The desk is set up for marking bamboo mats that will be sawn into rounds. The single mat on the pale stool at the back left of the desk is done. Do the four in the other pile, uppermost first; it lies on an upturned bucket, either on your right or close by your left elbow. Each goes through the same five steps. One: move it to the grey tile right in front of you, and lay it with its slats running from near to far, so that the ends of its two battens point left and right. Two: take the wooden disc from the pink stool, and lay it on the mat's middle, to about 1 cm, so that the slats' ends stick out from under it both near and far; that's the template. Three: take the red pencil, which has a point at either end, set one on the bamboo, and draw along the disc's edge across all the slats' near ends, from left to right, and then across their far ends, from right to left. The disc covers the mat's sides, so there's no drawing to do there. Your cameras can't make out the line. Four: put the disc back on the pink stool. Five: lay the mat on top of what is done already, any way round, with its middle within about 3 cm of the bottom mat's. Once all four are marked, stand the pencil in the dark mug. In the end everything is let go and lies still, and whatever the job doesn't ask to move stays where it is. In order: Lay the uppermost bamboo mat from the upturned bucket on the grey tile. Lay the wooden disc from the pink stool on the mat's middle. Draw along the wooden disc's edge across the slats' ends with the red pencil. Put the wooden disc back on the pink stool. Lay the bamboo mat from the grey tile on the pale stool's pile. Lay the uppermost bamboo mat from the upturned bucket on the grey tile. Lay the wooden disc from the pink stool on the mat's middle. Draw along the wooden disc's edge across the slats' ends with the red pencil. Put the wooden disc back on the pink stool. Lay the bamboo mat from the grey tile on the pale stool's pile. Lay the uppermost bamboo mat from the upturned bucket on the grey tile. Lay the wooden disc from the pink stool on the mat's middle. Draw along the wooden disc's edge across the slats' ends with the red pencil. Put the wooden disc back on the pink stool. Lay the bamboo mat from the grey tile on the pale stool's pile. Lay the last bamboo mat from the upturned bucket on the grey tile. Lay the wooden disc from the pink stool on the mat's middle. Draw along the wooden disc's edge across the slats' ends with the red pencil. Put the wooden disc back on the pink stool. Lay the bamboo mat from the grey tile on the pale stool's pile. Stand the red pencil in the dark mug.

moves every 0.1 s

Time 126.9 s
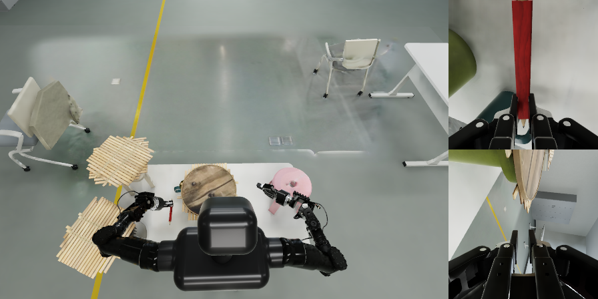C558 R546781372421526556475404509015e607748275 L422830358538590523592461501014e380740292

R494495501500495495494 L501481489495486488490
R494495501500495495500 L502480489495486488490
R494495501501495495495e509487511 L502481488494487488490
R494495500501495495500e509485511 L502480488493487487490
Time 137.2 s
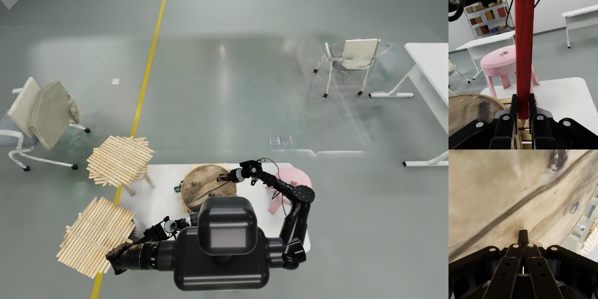C558 R491787382430570512429433479000e583729333 L501779332596512525478475594014e391759278

R503505499 L520502515500499504490
R503505499 L519502516500499504490
R503505499 L518502517500499504490
R503505499 L517502519500498504490
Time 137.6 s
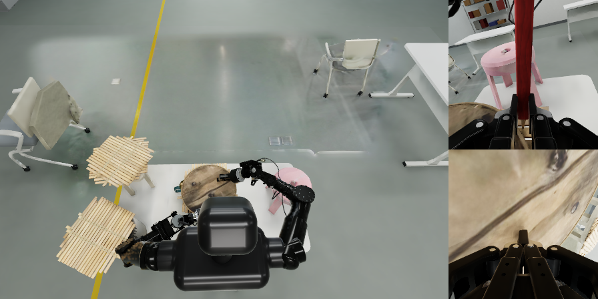C558 R491787382430570512429433479000e583729333 L509779338595516526478474594014e397764285

R503505499 L516502519500497503490
R503505499 L515502521499497503490
R503505499 L514502521499497504490
R501495499 L512499522499496504490
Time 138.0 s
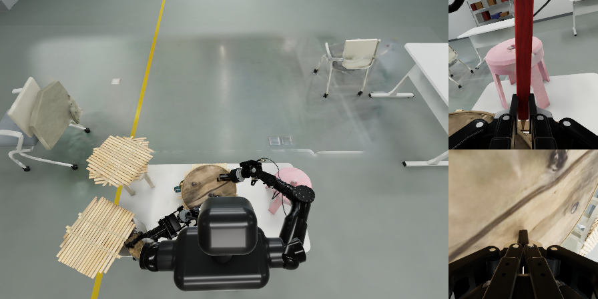C558 R491787382430570512429433479000e583728333 L515779345593521530476474594014e403767292

R499484500 L511497521499496503490
R509478497 L505487516499497502490
R519476495501501502500 L500478510
R529483493 L499480505
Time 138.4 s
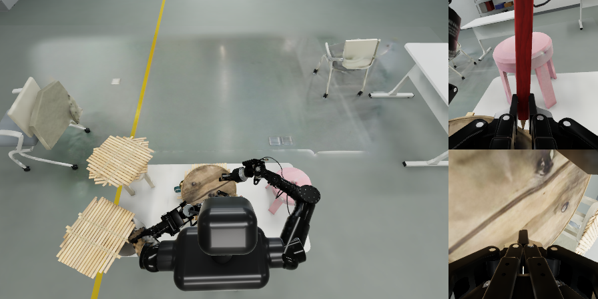C558 R494781379430571511429433479000e587725332 L516776350591525532474476593014e406767296

R532487493501503501500 L500490502
R533489492501504501500 L500495501
R533489491501504501500e528483479 L500495501
R533488491501503501500e526483478 L500495501
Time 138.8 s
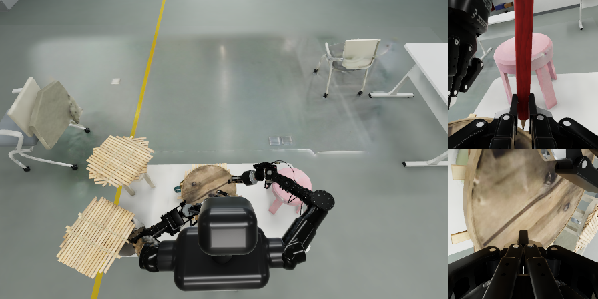C558 R506777375430570514429432482000e598721325 L516775350591525532474475593014e406767297

R533486493501503501500 L500495501
R533487492501503502500 L501496501
R533489491500503501500 L501497500
R534490491500503501500 L500497512499498501490e501496509
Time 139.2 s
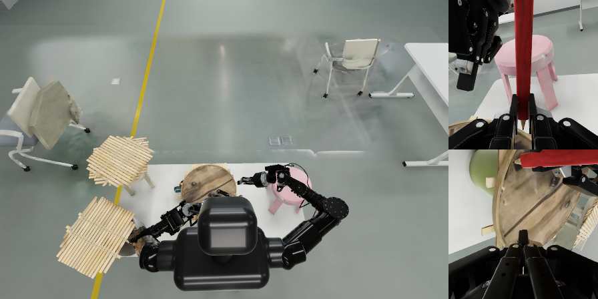C558 R520772371429568516430431484000e607715315 L516774351591524533473475593014e406767298

R532488491501503501500 L499497524497495502490e505496515
R530490492501503501500 L497498535497493503490
R526491493 L498497536496493502490
R516495496 L499497537495493502490
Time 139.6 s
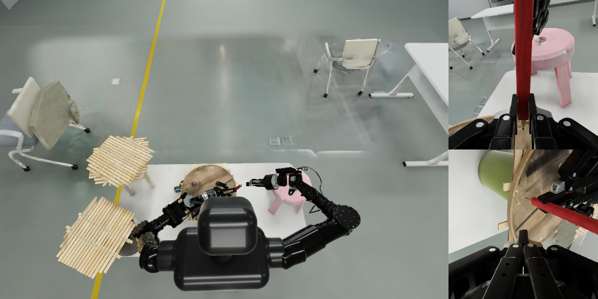C558 R530769368428567519430430485000e612711306 L514774364587529539465480592014e409765304

R506497499 L500497536495493503490
R500498500 L501498536495492502490
R500498500 L503497535496492501490e511489522
R500498500 L503499522497495500490e504488518
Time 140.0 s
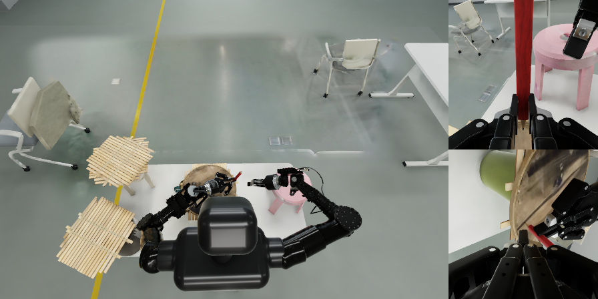C558 R531769368428567519430430485000e613710305 L514773377582534546456486589014e414763312

L501498519498496501490
L499501521497495501490
L501500520497495501490
L501500515498496501490e502489513
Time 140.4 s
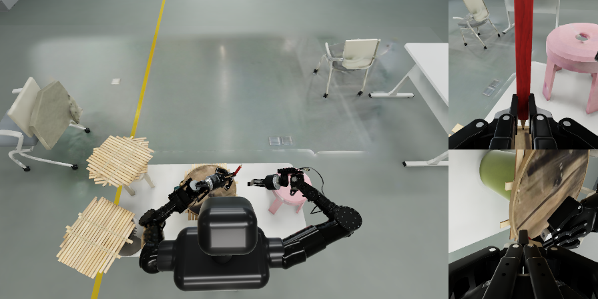C558 R531768368428567519430430485000e613710305 L514773385579537549451489586014e416760316

L501501512e498487513
L498503512500498501490
L498504510
Re499494501 L500504506498498500490
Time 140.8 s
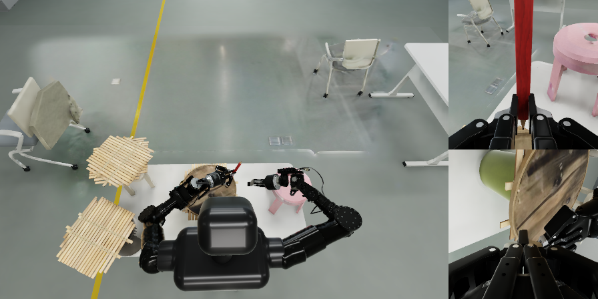C558 R531769367428567519430430485000e613710305 L514774389577538551449490585014e416757319

Re499494501 L500504506e498490508
R500496503 L500504507499498501490e497488509
R499499501 L497503509
R500502499 L499502504
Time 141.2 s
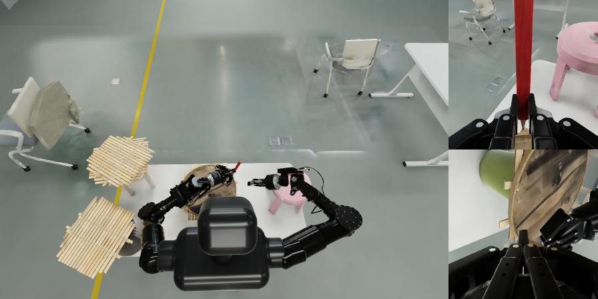C558 R531768368428567519430430485000e613709305 L513775391576539552447491584014e416755321

L500502501
hold
hold
hold
